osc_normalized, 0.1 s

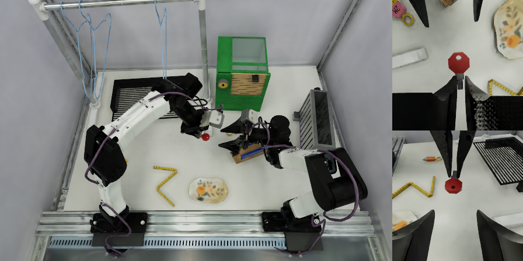R 265 -73 170, 17 99 -1, 99 -17 -1, 56. L 274 10 176, -15 -54 -83, -97 25 2, 11. Camera -174 -13 980, 50 4 -87, 0 -100 -4

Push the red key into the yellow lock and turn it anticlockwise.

[0.000, 0.000, 0.000, 0.000, 0.000, 0.000, -0.27, 0.002, -0.003, -0.002, 0.000, 0.000, 0.000, 1.00]
